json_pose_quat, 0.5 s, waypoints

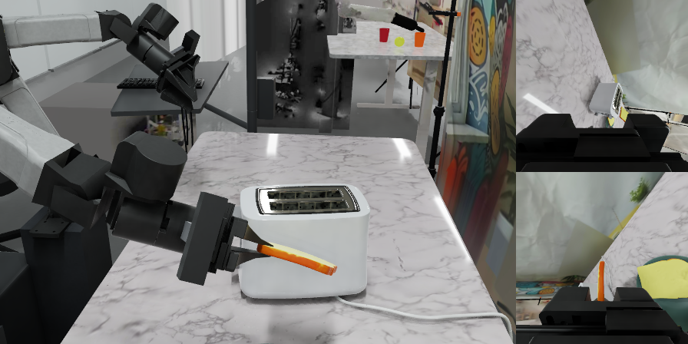R 505 -201 203, 90 22 -37, -22 -50 -84, 8. L 306 249 271, 81 -26 -53, 40 -40 82, 30. Camera 557 -775 561, -9 91 -40, 99 10 0
{"right": {"position": [0.505, -0.201, 0.203], "rotation": [0.356, -0.747, 0.354, -0.435], "gripper": 0.008}, "left": {"position": [0.306, 0.249, 0.271], "rotation": [0.354, 0.767, 0.418, 0.334], "gripper": 0.030}}

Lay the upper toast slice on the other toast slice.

{"right": {"position": [0.494, -0.245, 0.170], "rotation": [0.432, -0.664, 0.457, -0.404], "gripper": 0.000}, "left": {"position": [0.306, 0.248, 0.271]}}
